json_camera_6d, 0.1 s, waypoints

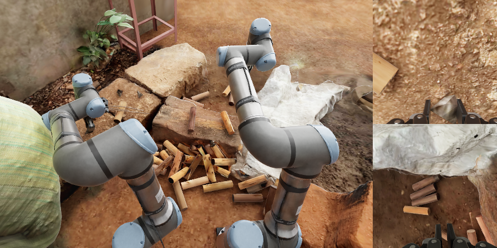R 317 -267 1115, 11 34 93, -53 81 -24, 11. L -498 23 1110, -23 66 72, 53 70 -47, 35. Camera 1100, 3 -57 -82
{"right": {"position": [0.317, -0.267, 1.115], "rotation": [0.840, 0.473, -0.268, -0.533, 0.812, -0.238], "gripper": 0.011}, "left": {"position": [-0.498, 0.023, 1.110], "rotation": [0.819, -0.272, 0.506, 0.527, 0.705, -0.475], "gripper": 0.035}}

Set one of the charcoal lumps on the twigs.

{"right": {"position": [0.317, -0.267, 1.115], "rotation": [0.843, 0.470, -0.263, -0.530, 0.812, -0.245], "gripper": 0.010}, "left": {"position": [-0.499, 0.012, 1.094], "rotation": [0.818, -0.272, 0.506, 0.527, 0.706, -0.473], "gripper": 0.000}}
